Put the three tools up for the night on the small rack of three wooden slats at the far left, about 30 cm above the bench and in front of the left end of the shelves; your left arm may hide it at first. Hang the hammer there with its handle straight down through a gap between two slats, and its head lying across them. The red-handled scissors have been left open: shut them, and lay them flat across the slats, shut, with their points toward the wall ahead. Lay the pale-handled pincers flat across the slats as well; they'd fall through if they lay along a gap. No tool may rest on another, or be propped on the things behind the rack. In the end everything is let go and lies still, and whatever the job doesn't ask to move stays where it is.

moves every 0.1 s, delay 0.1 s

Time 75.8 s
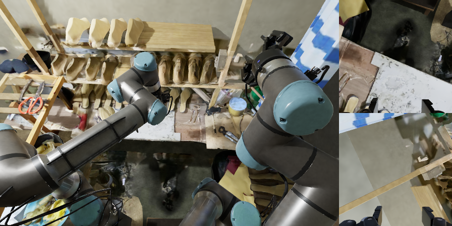C556 R561589366512535593452584475060 L488696384504600506406506468065

L557534462497495506500
L541525471498496504500
L525516481499498503500
L514510489
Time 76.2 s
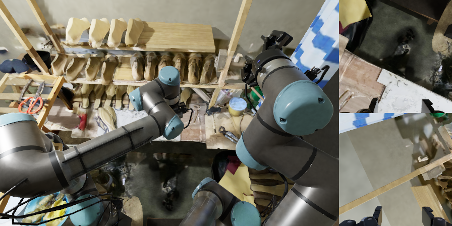C556 R561589366512535593452584475060 L501704375499600504407501464065

L507505495
L503503498
L502502499
hold
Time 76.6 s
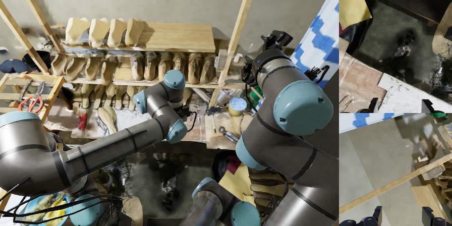C556 R561589366512535593452584475060 L502705374499600503407500464065

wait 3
L505500502500499500500
L521501507500497500500
L545502514501494501500
L574505521502490502500
L601511526502487502500
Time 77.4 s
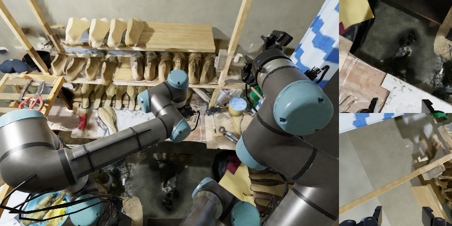C556 R561589366512535593452584475060 L509705376498600504408500461065

L625520527503484503500
L602519521503487502500
L613529517503486502500
L619539512504485502500
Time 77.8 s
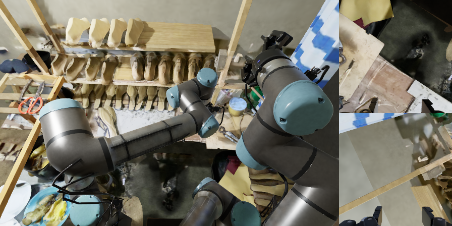C556 R561589366512535593452584475060 L536709382495600506413499450065

L595533508503488502500
L602542503503487502500
L602549499504487502500
L602554495504487502500
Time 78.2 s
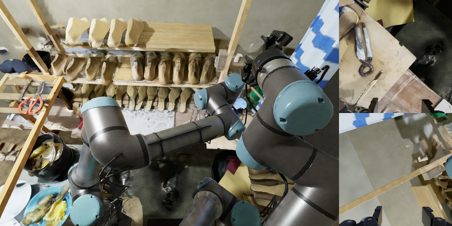C556 R561589366512535593452584475060 L561719383493599508420499441065

L592553492504488502500
L571544492503490501500
L547530493502494501500
L527518496501496500500
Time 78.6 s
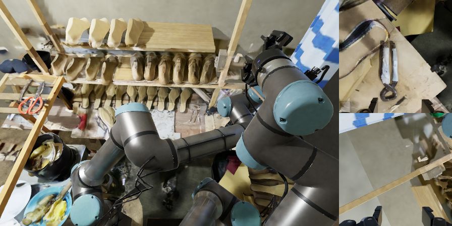C556 R561589366512535593452584475060 L580729382491599510425500434065

L514509498
L506504499
L503502500
hold
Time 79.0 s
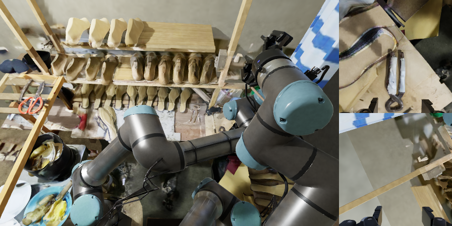C556 R561589366512535593452584475060 L585733381490599510427500432065

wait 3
L500501500
hold
L500503500
L500504500499500499500
L499505500
L499505500
L498505501
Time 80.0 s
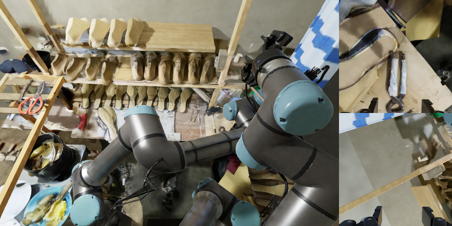C556 R561589366512535593452584475060 L586734381491599510427500432065

L498505501
L499505501499501499500
L499505500
L499505500
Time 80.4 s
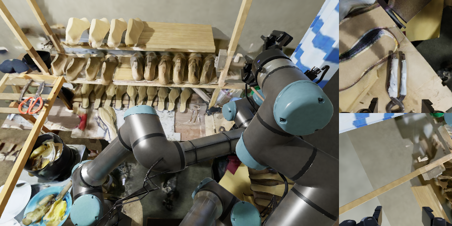C556 R561589366512535593452584475060 L586735381492599509426500432065

L499505500
L499504501499500499500
L498504501
L498504501
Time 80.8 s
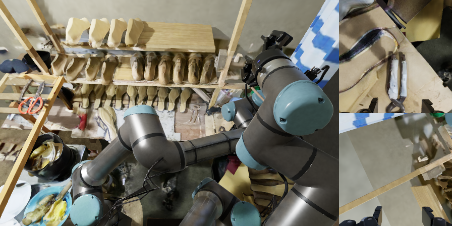C556 R561589366512535593452584475060 L586736381493599509426501433065

L498504501
L499504501499500499500
L499504501
L499504501
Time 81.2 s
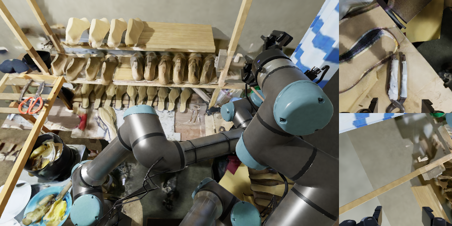C556 R561589366512535593452584475060 L586737381494599508426501432065

L499505500499500499500
L498505500
L498505500
L498505501499500499500
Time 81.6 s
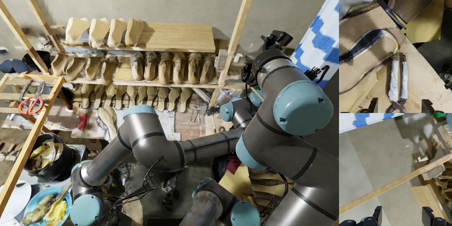C556 R561589366512535593452584475060 L586738381494600508426501432065

L499504501
L499504501499500498500
L499504501
L499504501
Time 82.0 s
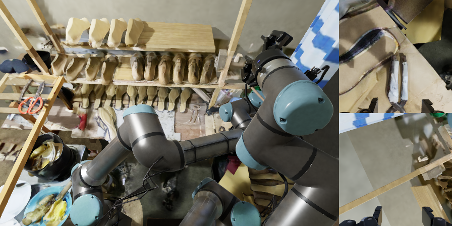C556 R561589366512535593452584475060 L586739381495600507426501432065

L499503501
L499503501499500499500
L499503500
L498503500
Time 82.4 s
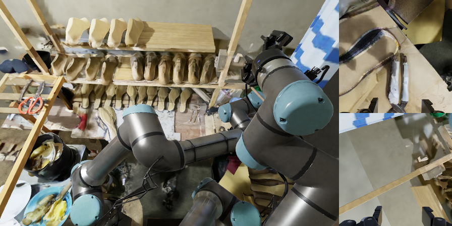C556 R561589366512535593452584475060 L586740381496600506426502432065

L498504500499501499500
L498504501
L499504501
L499503501499500499500
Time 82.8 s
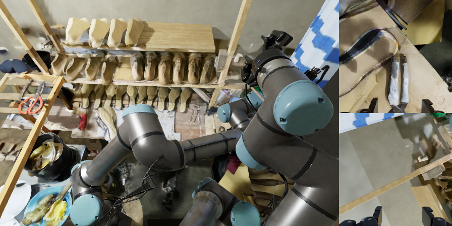C556 R561589366512535593452584475060 L586741381497600506426502433065

L499503501
L499504501
L498504501499500499500
L498505500
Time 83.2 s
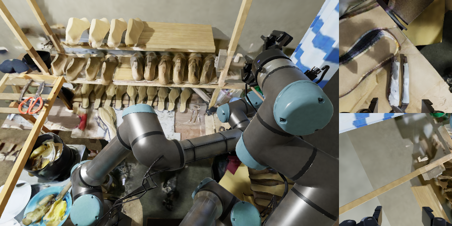C556 R561589366512535593452584475060 L586741381498600505426502433065

L498505500
L499505500499500499500
L499505501
L499504501499500499500
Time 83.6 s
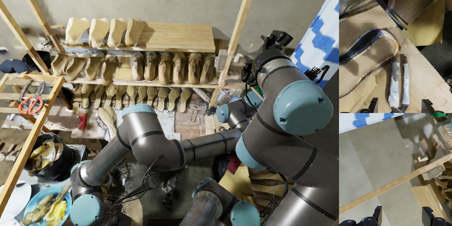C556 R561589366512535593452584475060 L586743381499600505426502433065

L499505501
L498505501499500499500
L498505501
L498505500499501499500
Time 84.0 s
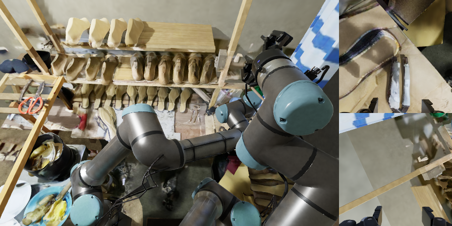C556 R561589366512535593452584475060 L586743382500600504426502433065

L498505500
L499505500499501499500
L499505501
L499505501
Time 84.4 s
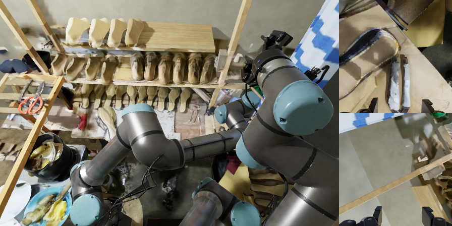C556 R561589366512535593452584475060 L586744382501600503425503433065

L499505501499500499500
L498505501
L498505500
L498505500
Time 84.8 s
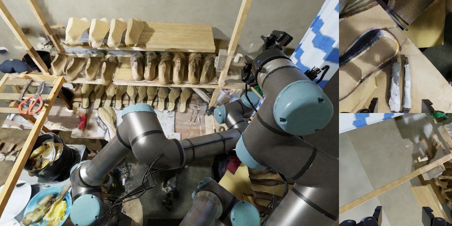C556 R561589366512535593452584475060 L586745382501600503425503433065

L498505500499500499500
L499505501
L499505501
L499505501
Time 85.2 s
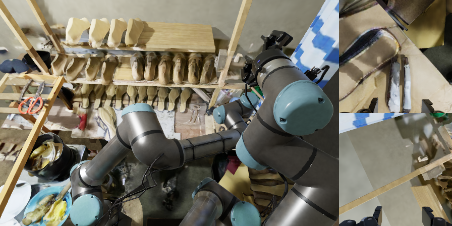C556 R561589366512535593452584475060 L586746382502600502425503433065

L499505500
L498505500
L498505500499500499500
L498505500
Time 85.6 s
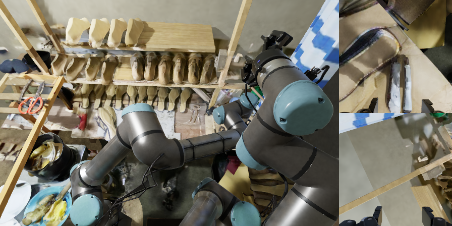C556 R561589366512535593452584475060 L586747382502600502425503433065

L498505501
L499505501
L499505501
L499505501
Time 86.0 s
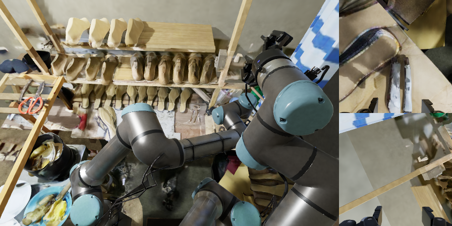C556 R561589366512535593452584475060 L586748382503600501425503433065

L499505500499500499500
L498505500
L498505500
L498505501
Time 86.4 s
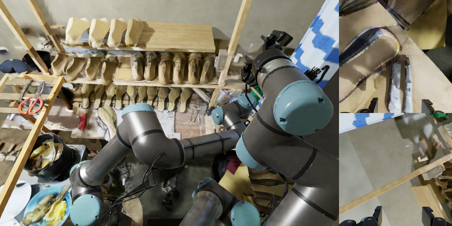C556 R561589366512535593452584475060 L586749382504600501425504433065

L498505501
L499505501
L499505501
L499505500499500500500
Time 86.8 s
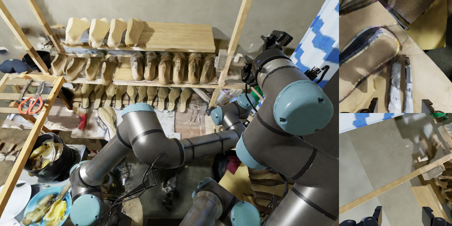C556 R561589366512535593452584475060 L586750382504600501425504433065

L499505500
L498505500
L498505500
L498505500
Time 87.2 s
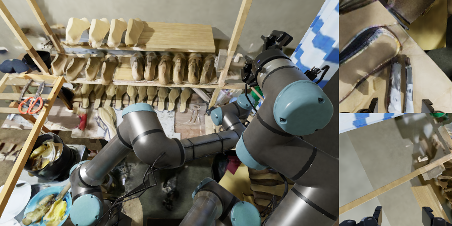C556 R561589366512535593452584475060 L586751382505600500425503433065

L498505500
L499505500
L499505501
L499505501
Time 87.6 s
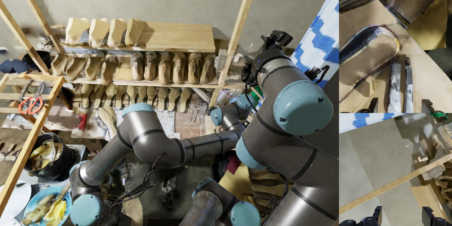C556 R561589366512535593452584475060 L586752382505600500425503433065

L499505501
L498505500
L498505500
L498505500
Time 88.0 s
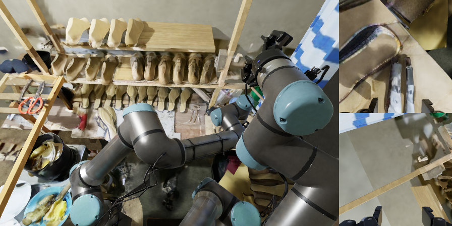C556 R561589366512535593452584475060 L586753382505600500425503433065

L498505500
L499505500
L499505500
L499505500
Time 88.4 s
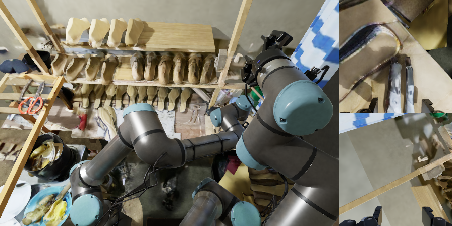C556 R561589366512535593452584475060 L586754382505600500425503433065

L499505500
L498505500
L498505500
L498505500
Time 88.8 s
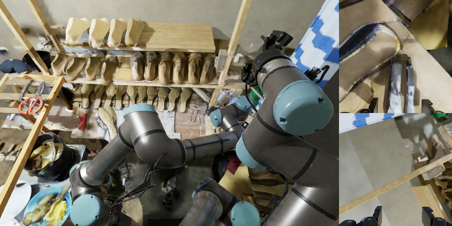C556 R561589366512535593452584475060 L586755382505600500425503433065

L499505500
L499505500
L499505500
L499504500
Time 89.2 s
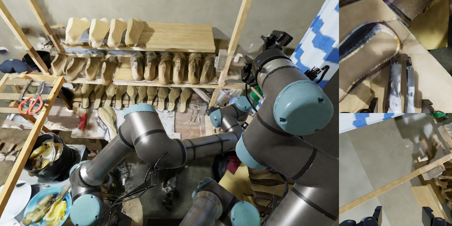C556 R561589366512535593452584475060 L586756382505600500425503433065

L499504500
L498504500
L498505500
L498505500
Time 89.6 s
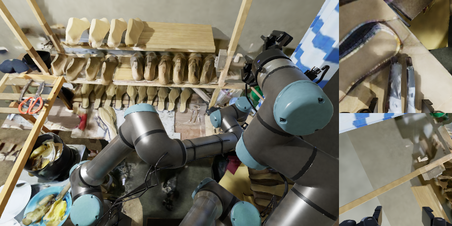C556 R561589366512535593452584475060 L586757382505600500425503433065

L499504500
L499504500
L499504500
L499505500
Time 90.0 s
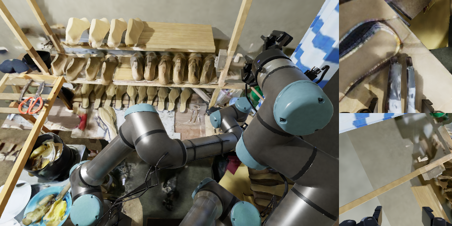C556 R561589366512535593452584475060 L586758382505600500425503433065

L499505500
L498504500
L498502500
L500500500
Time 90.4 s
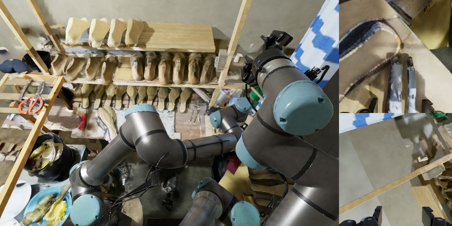C556 R561589366512535593452584475060 L586758382505600500425504433065

hold
L500499500
hold
hold
hold
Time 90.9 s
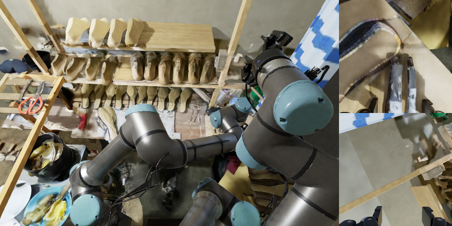C556 R561589366512535593452584475060 L586758382504600500425503433065

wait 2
L499496500
L500493500
L500493500
L500493500
L500494500500500499460
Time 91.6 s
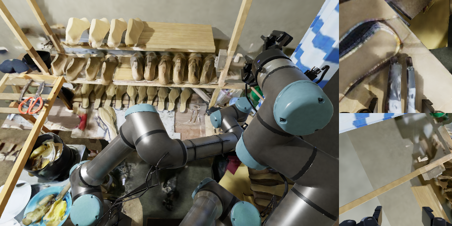C556 R561589366512535593452584475060 L586757382504600500425503433065

L500495500500500499460
L500496501500500499460
L500498501
L500498501501500500460
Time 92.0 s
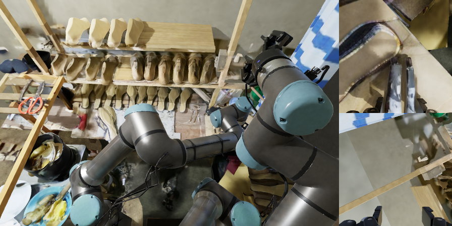C556 R561589366512535593452584475060 L586757382504600500425503433043

L500498501501500500460
L500498501501500500460
L500498500500500500460
hold
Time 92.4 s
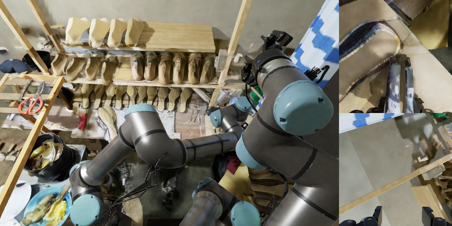C556 R561589366512535593452584475060 L586757382504600500426503433043

hold
hold
hold
hold
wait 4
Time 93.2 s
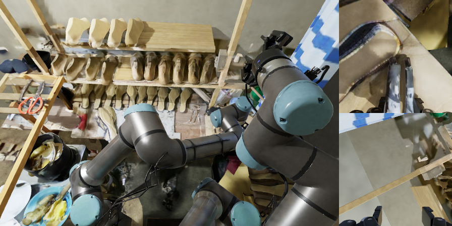C556 R561589366512535593452584475060 L586756382504600500425503433043

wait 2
L499485500
L498470500
L488457495501502501490
L478449491501504501490
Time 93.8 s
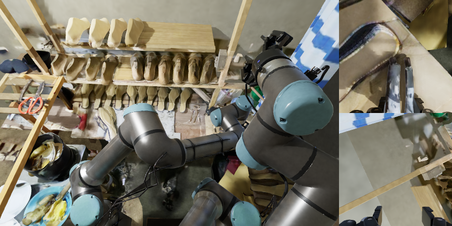C556 R561589366512535593452584475060 L586752382505600500425503433043

L464446485501506502490
L452447479501508503490
L445448475501509503490
L440448473501510504490
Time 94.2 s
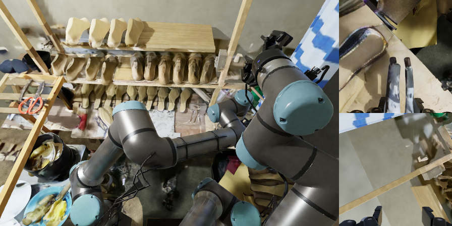C556 R561589366512535593452584475060 L577738378503600500422503437043

L437449472501510504490
L436449472501510504490
L451462478501508503490
L466475485501505502490
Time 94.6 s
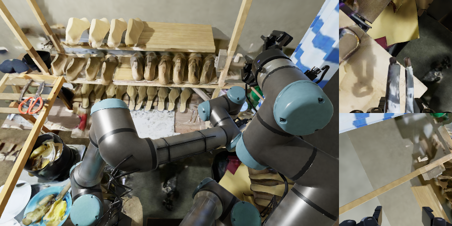C556 R561589366512535593452584475060 L562726372500600501417501444043

L481486491500503501490
L490494495
L495498497
L498500498
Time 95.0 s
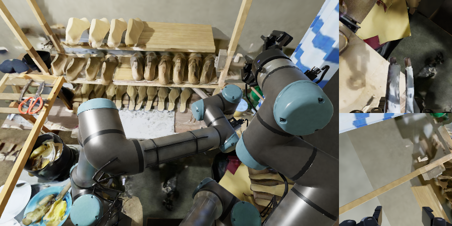C556 R561589366512535593452584475060 L558722370500600502416501446043

L499501498
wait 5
L497499502
L488492508500502501490
L475483519500503500490
L457471531500505500490
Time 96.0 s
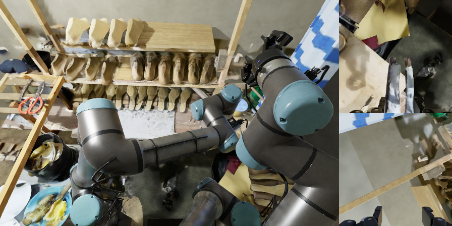C556 R561589366512535593452584475060 L556721371499600501415500447043

L438459542501507500490
L418448550501509500490
L399439554501511499490
L417450543501509499490
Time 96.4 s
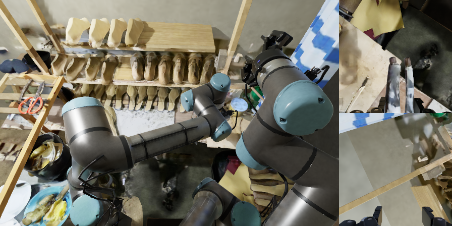C556 R561589366512535593452584475060 L541711381500600502412500452043

L403446542501510499490
L389441539501511499490
L409452530501509500490
L391445527501511500490
